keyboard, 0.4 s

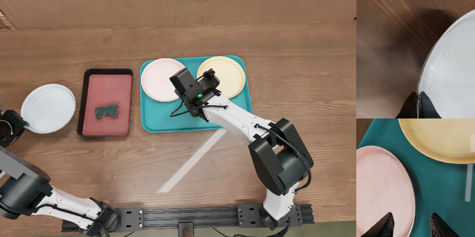R 40 825 385, -7 82 57, 67 46 -59, 34. L -508 817 261, 5 89 45, 67 -36 65, 4. Camera 907, 0 94 33, 100 0 0

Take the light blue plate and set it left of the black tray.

L> a19 f39 s2 x4
